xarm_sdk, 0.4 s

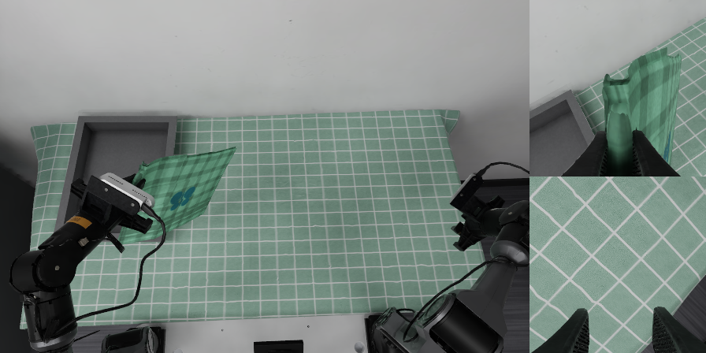R 229 -475 170, 25 -2 -97, 68 -70 19, 36. L 276 226 397, 77 -33 -54, -50 -85 -19, 12. Camera 13 3 1046, 38 -2 -93, -5 -100 0
right.set_servo_cartesian([229.3, -475.1, 170.0, 168.9, -9.4, 46.0])
right.set_gripper_position(304)
left.set_servo_cartesian([275.8, 226.0, 397.2, -160.9, -54.9, -46.4])
left.set_gripper_position(99)

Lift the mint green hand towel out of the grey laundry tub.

right.set_servo_cartesian([229.4, -475.0, 170.0, 168.9, -9.4, 45.9])
right.set_gripper_position(294)
left.set_servo_cartesian([254.0, 185.2, 395.3, -150.7, -45.0, -59.6])
left.set_gripper_position(0)
